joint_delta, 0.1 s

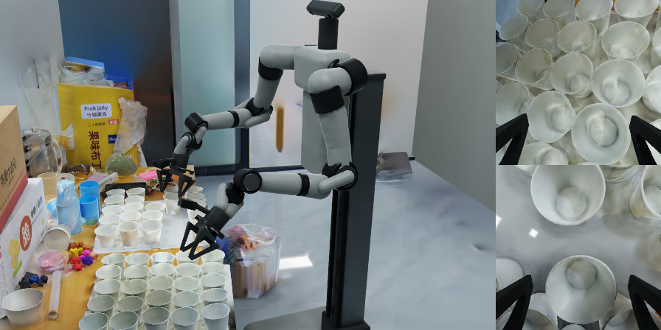R joints 0 38 -14 -118 9 69 -25, 499 -203 85, 36 21 -91, 53 -85 1, 83. L joints 12 17 3 -117 -1 53 -1, 565 293 123, 75 17 -64, 2 -97 -24, 87. Torso joints 680. Base. Camera 866 1554 832, -33 -88 -34, -94 35 0

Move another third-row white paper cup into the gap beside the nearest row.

R450457473543490512500501 L500500500500500500500501 B500500500
